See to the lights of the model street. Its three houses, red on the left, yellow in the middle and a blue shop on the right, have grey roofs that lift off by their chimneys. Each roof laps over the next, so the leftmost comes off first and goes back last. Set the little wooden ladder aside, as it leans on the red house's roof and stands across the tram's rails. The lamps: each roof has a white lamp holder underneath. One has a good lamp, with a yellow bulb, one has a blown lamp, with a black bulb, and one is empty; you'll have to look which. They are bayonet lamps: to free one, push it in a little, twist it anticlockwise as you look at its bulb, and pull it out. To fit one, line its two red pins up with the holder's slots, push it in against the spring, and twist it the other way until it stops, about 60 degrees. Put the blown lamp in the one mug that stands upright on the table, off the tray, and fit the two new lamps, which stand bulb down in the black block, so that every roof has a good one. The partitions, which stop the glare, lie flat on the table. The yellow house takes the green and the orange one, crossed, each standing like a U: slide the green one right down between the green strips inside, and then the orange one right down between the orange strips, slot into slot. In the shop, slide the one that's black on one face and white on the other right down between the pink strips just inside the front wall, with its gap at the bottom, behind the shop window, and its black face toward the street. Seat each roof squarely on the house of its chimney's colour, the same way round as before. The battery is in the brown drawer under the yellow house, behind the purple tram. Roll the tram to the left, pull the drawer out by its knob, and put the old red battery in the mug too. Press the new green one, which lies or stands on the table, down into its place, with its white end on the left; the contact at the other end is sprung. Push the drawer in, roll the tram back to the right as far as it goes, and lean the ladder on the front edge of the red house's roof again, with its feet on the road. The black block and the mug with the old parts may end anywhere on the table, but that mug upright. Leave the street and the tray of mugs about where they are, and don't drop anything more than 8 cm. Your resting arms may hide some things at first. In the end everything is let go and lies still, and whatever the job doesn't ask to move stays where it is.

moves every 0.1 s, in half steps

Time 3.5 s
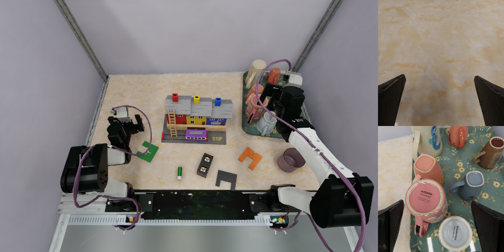C561 R585665378519533592597508477089 L421696372496521598600496505089

L506494483500492500473
L512488468499484502473
L537482429498480499481
L559472402501478498500
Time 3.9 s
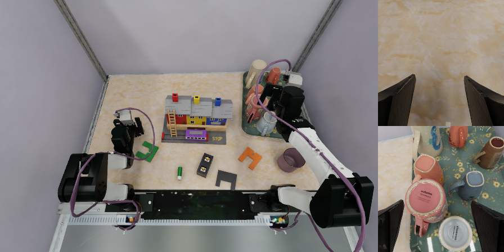C561 R585665378519533592597508477089 L424697368493523597600498508062

L577462386509480496500
L584464383513482497500
L603452407518484488500
L616438429521484481500
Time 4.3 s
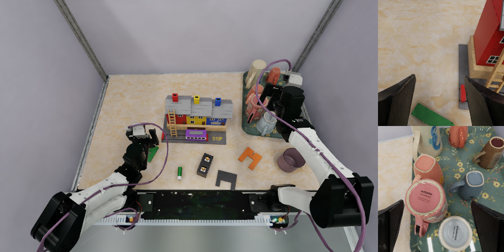C561 R585665378519533592597508477089 L449685349499510599600493501062

L638452445518492480500
L658458456516498479500
L626466501514502487500
L588468541512506493500
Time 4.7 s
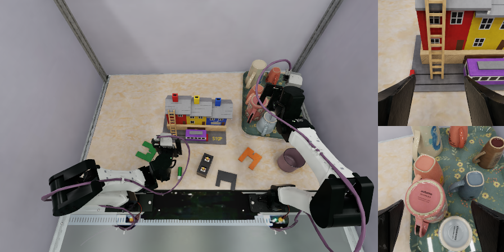C561 R585665378519533592597508477089 L473687341509510599600496492062

L530466559511496490500
L511474552507496496500
L500502523501502504500
L493524504495504513500
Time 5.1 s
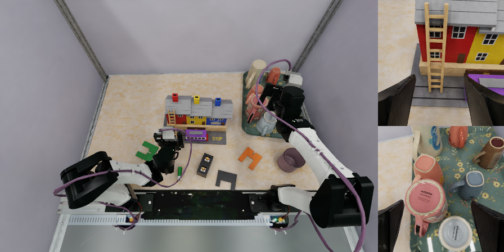C561 R585665378519533592597508477089 L474686349504508600600495496062

L494522498495504511500
L497520497495504511500
L498514499496502509500
L499510502498502508500
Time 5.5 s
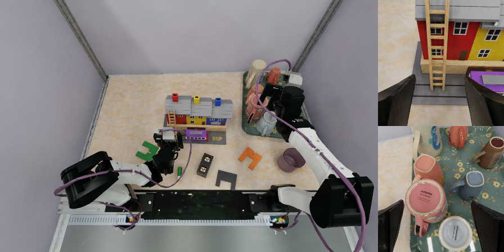C561 R585665378519533592597508477089 L474687348504509600600497496062

L499510502498502508500
L499508502498502508500
L499506502498502506500
L499504502
L499504502
L499504502
L499504502
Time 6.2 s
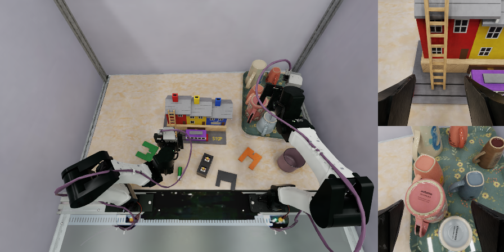C561 R585665378519533592597508477089 L474688348505510599600499496062

L499504502
L499504502
hold
hold
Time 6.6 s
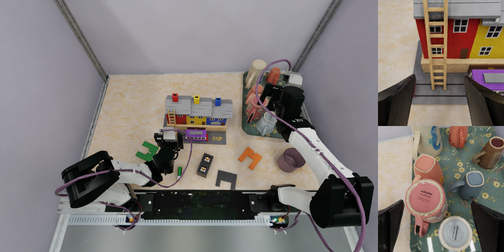C561 R585665378519533592597508477089 L474688348505510599600500495062

hold
hold
L513480520506504491500
L526454542513510483500
L524454560513508483500
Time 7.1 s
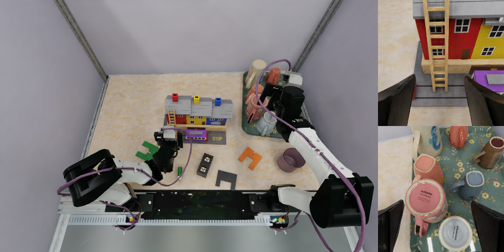C561 R585665378519533592597508477089 L473688351506510599600500494062

L525450571513508483500
L522460566512506487500
L518472558511504490500
L515476545508504492500
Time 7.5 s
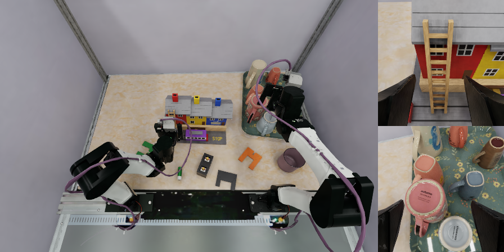C561 R585665378519533592597508477089 L473688360506509599600498494062

L513474536508502492500
L506490518503502497500
L499512502497502503500
L499512496
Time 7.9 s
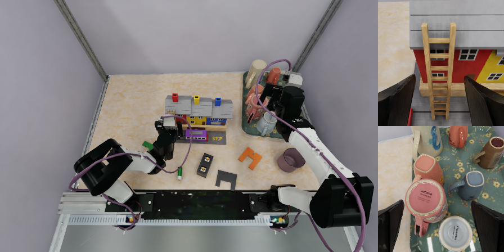C561 R585665378519533592597508477089 L473688363506509599600498494062

L499508496
L499504498
L501500498
hold
L501500498500500500492
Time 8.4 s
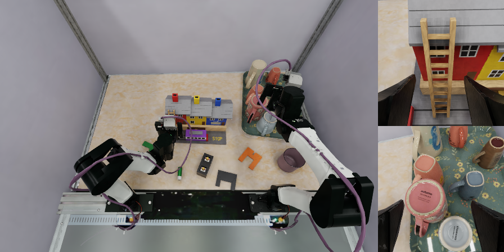C561 R585665378519533592597508477089 L473690362506511599600500494061

L501500498500500500492
L501498498500500500484
L501498498501500498484
L501498498501500498484
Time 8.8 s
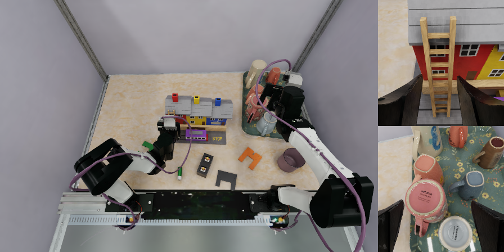C561 R585665378519533592597508477089 L473690362506511599600500494041

L501496498501500498484
L501496498501500498484
L500496500501500498484
L501496498501500498484
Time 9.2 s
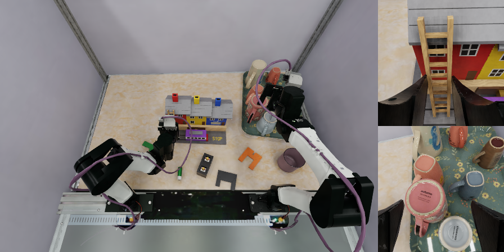C561 R585665378519533592597508477089 L473690362506511599600500494029

L501496498501500498492
L501496498501500498492
L501496498501500498492
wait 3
L500500500
L499502498500498500490
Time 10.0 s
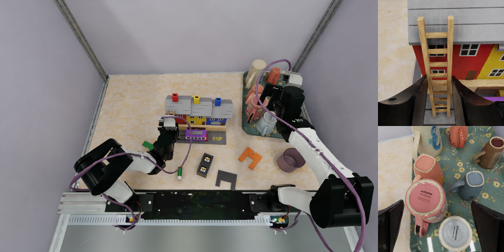C561 R585665378519533592597508477089 L473690362506511599600500494029

L497488489
L493474478500494500490
L494454466498494501490
L496434460498492499490
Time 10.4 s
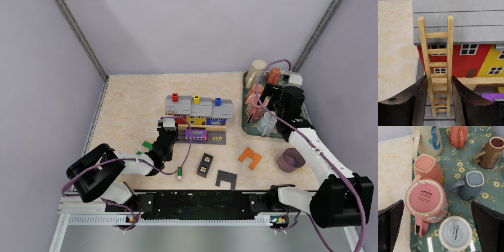C561 R585665378519533592597508477089 L472686359506512599600501494029

L484430448491496504490
L469430443483496510490
L424468443470500527490
L383508443457504545490
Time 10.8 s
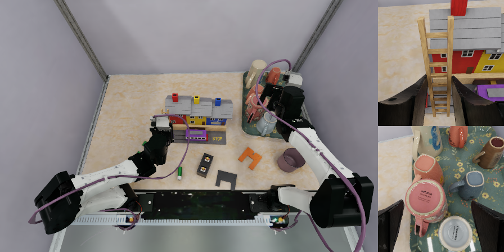C561 R585665378519533592597508477089 L466673351506515599600503494029

L352556433440504555490
L341580422429504558490
L358582403421506552490
L369578392415508542490
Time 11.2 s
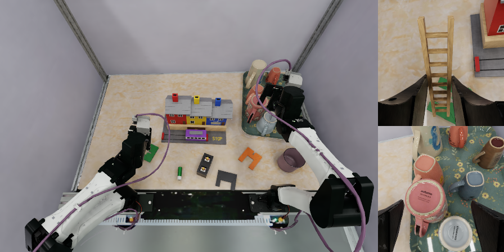C561 R585665378519533592597508477089 L441680341495542591597522495029

L393572396404506527490
L409566404395502514490
L433554448398498494490
L448546485406494480490
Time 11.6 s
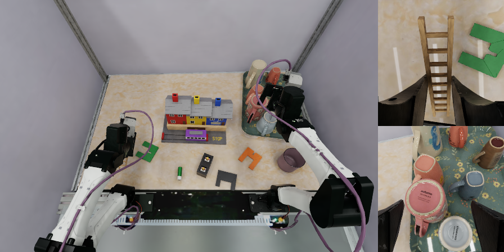C561 R585665378519533592597508477089 L423689330484578560597525493029

L448552534424490466490
L445556570442486460490
L443568593465488466490
L446570604486490476490
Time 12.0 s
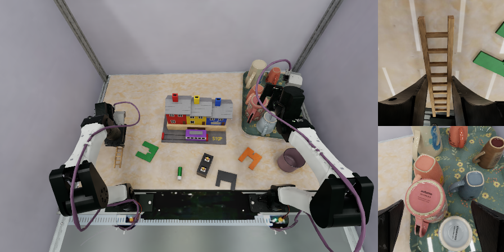C561 R585665378519533592597508477089 L412701337493597524600506501029

L472576569498496485490
L488578538502500492490
L499562518505502497490
L502556507502504499490
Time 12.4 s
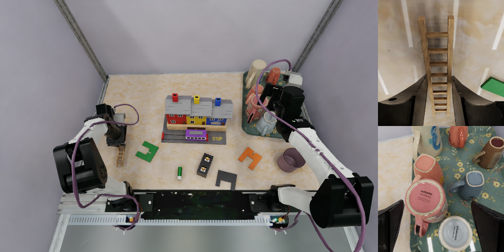C561 R585665378519533592597508477089 L409713341497598521600502503029

L502544507501504498490
L500534506501504498490
L505522495495504497490
L506518483491502496490
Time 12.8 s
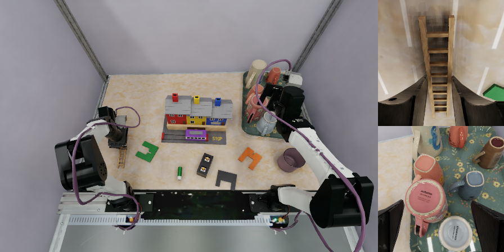C561 R585665378519533592597508477089 L410716340498598520600501503029

L506516483491502496490
L506516485491502496490
L506516485491502496490
L506516485491502496490
L506516485491502496490
L506516485491502496490
L506514485491502496490
L506514485491502496490
L506514485490502497490
L506514485490502497490
L506514485490502497490
L506514485490502497490
L506514485490502497490
L506514485490502497490
L506514485490502497520
L506514485490502497520
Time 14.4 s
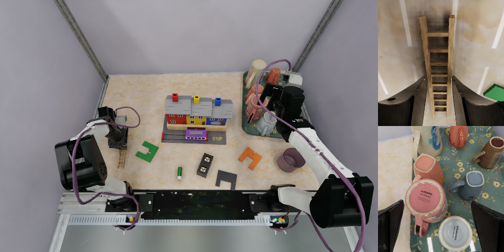C561 R585665378519533592597508477089 L409716340498598520600502503039

L506514485491502496517
L500500500500500500500
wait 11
L498472508512500503500
L494446517523500506500
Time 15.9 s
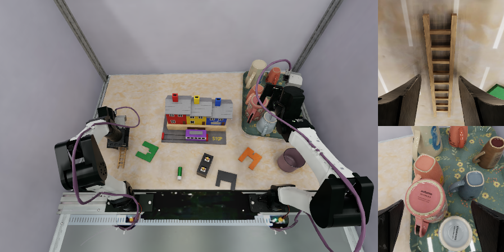C561 R585665378519533592597508477089 L409716340497598520600502503048

L494404521538496514500
L493368527553492520500
L533372494552488524500
L572396454542484527500
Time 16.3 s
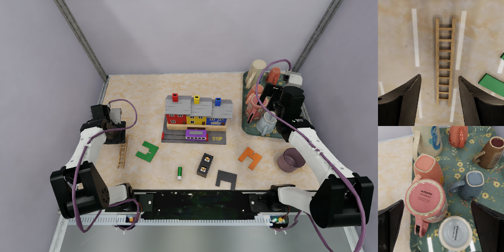C561 R585665378519533592597508477089 L411699342489590543599510505048

L623428449541492519500
L640442462546498512500
L658430520556500498500
L672412569561500487500
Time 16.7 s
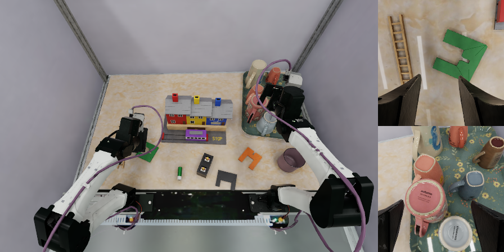C561 R585665378519533592597508477089 L438691335493579560599515492048

L679410590557496478500
L687402598555494471500
L692406587552494466500
L694408573549494463500
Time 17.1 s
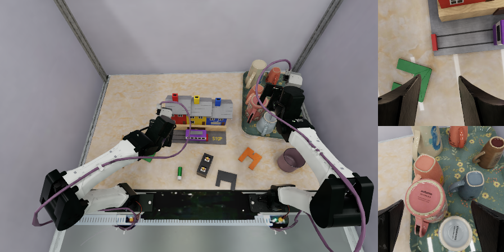C561 R585665378519533592597508477089 L467687343503571571598511484048

L697418559545494462500
L700428548539494461500
L703440532535496460500
L703446521533496459500
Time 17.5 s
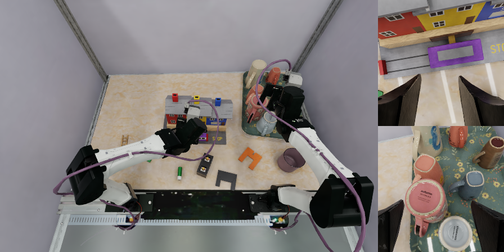C561 R585665378519533592597508477089 L497685346514563577597504478048

L699456514529498460500
L694462509527498459500
L632496526520500472500
L572528539512500485500
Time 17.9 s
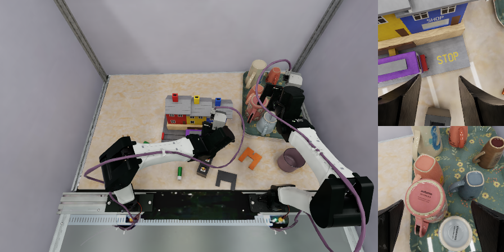C561 R585665378519533592597508477089 L522690344524557578596498472048

L526524544508496492500
L508514539507496496500
L500504525504496499500
L495498511504498501500
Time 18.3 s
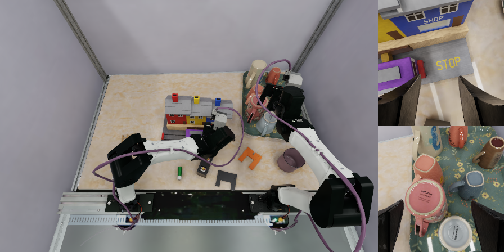C561 R585665378519533592597508477089 L523696347522558578596499473048

L497492510
L497490512
L497488512
L499488512504496499500
L499488512504496499500
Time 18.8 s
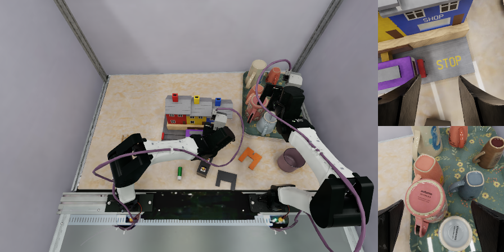C561 R585665378519533592597508477089 L522696347522559578596500473048

L499488512505496497500
L501486513505496497500
L501486513505496497500
L501486513505496497500
L501486513505496497500
L501484513507496496500
L503484513507496496500
L503484513505496495500
L503486513505496495500
L503484513505496495500
L503484513507496496500
L503484513507496496500
L503484513505496495500
L503484513505496495500
L503484513507496496500
L503484513507496496500
L503484513507496496500
L503484513505496495500
L503484513505496495500
L503486513505498495500
L503486511505498495500
L503486511505498495500
L504486509505498495500
L504486509505498495500
L504486509505498495500
L504486509505498495500
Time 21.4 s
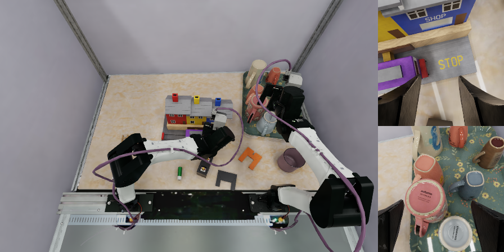C561 R585665378519533592597508477089 L522697347521559578596501473048

L504486509505498495500
L502486509505498497500
L500488508
L498492506
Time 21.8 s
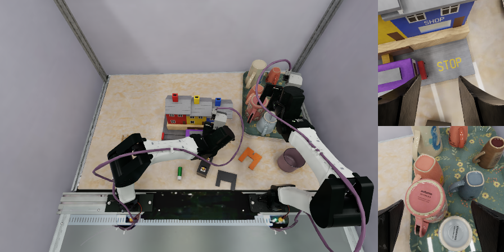C561 R585665378519533592597508477089 L522696348522558579596500473048

L498492506
L498492506
L499492504
L499492504
L499492504
L499492504
L499492504
L499492504
L499494502
L502494501
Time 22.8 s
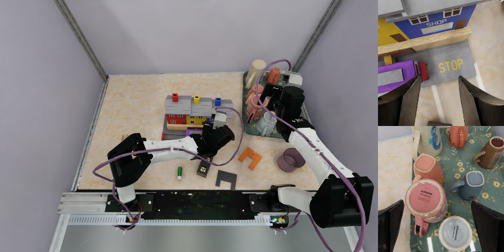C561 R585665378519533592597508477089 L522696348521557579596501474048

L502494501
L502494501
L502494501
L502494499
L502494499
L516496510504500491500
L529496524508502484500
L527514530508502484500
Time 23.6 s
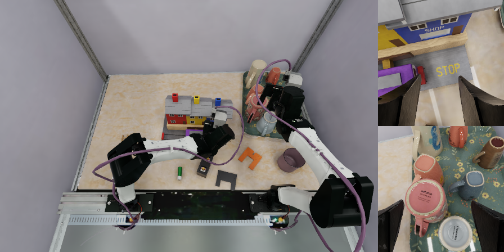C561 R585665378519533592597508477089 L524694350524554581597497474048

L517538531504502491500
L491534520503504495500
L473514509502506494500
L456500501502506494500
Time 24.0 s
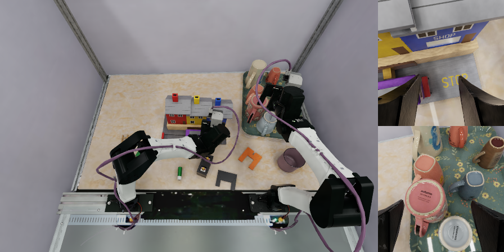C561 R585665378519533592597508477089 L521699354523552582597497476048

L452482500503508490500
L440478501503508490500
L427486502502508494500
L419498502501508498500
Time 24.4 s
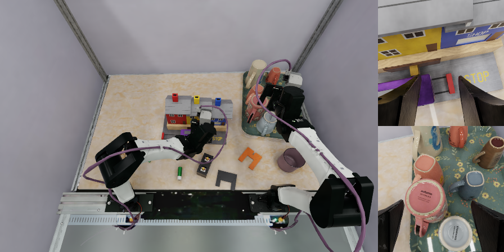C561 R585665378519533592597508477089 L509698356524550583597495476048

L422502498501508498500
L433504495500508500500
L444506494498508499500
L456506493498508499500
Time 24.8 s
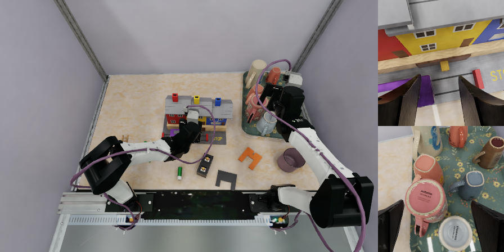C561 R585665378519533592597508477089 L497698357523549584597495476048

L463506492498508499500
L473508491498506501500
L482508491496506501500
L492508490496506501500
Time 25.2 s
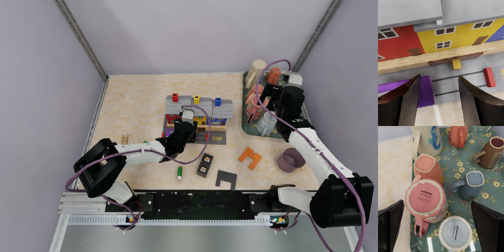C561 R585665378519533592597508477089 L493698357523549584597496476048

L494508490496504499500
L498504491
L500502492
L519510490493500502500
L536516489491496504500
L554512491491496504500
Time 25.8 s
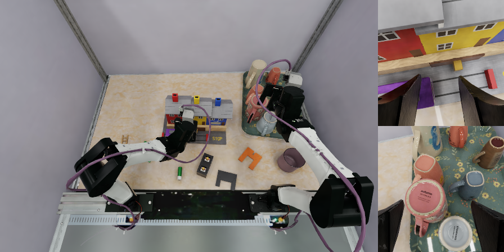C561 R585665378519533592597508477089 L493698358522550584597496477048

L567508495491498502500
L558506492492500498500
L545502495495500497500
L515520489491504502500
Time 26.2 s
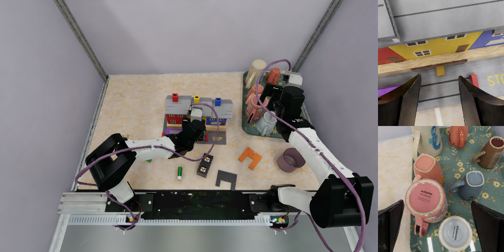C561 R585665378519533592597508477089 L501698358521551584597497478048

L495538486487508509500
L493538486487508509500
L498536483488508507500
L500534484488508507500
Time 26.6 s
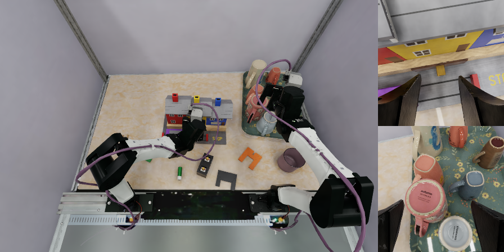C561 R585665378519533592597508477089 L500699358520552583597498477048

L500532484490508506500
L500530484490508506500
L502530486491506504500
L502528486491506504500
